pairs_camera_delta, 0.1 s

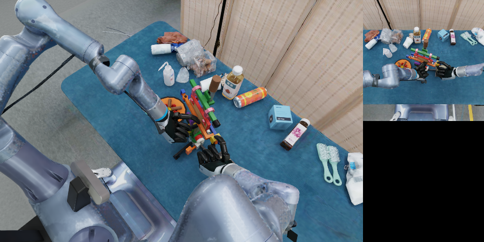R 108 54 670, 7 -88 46, -18 44 88, 21, tips -7 97 112, -21 118 142, -24 79 88, -41 80 80, -57 82 66. L 59 9 691, 97 -13 20, -11 49 86, 10, tips -1 99 113, 19 111 145, 19 78 80, 37 82 73, 54 83 64. Camera 850, 0 -46 -89

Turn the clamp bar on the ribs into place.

R: position x=-11 y=+4 z=-2 rotation rx=+0.6 ry=-0.3 rz=+1.0 grip=-9 index index_x=+0 index_y=-1 index_z=+0 ring ring_x=+0 ring_y=+0 ring_z=+0 | L: position x=-3 y=-2 z=+1 rotation rx=+0.2 ry=+1.5 rz=+4.3 grip=-7 thumb thumb_x=+0 thumb_y=+0 thumb_z=+0 index index_x=+0 index_y=+0 index_z=+0
